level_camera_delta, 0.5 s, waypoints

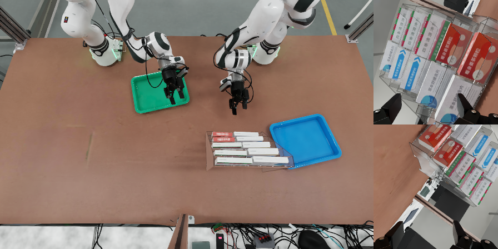R -57 849 430, 31 21 -93, 59 -81 2, 76. L 270 920 398, 0 1 -100, -38 92 1, 83. Camera 1052, -1 94 34, 100 1 0

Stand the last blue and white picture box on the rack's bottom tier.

done
